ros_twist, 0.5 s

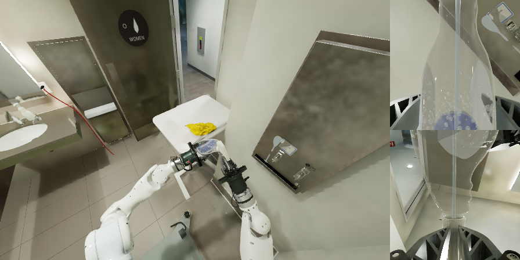R 510 209 252, 8 88 48, -99 14 -9, 11. L 527 334 175, 97 -15 20, 2 -74 -67, 56. Camera 204 11 780, 40 57 -72, 82 -57 1

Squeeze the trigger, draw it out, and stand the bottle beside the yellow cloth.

right_twist: {linear: {x: 0.000, y: 0.008, z: 0.012}, angular: {x: 0.00, y: 0.00, z: 0.00}}
right_gripper: {position: 0.009}
left_twist: {linear: {x: 0.000, y: -0.001, z: 0.000}, angular: {x: 0.00, y: 0.00, z: 0.00}}
left_gripper: {position: 0.015}
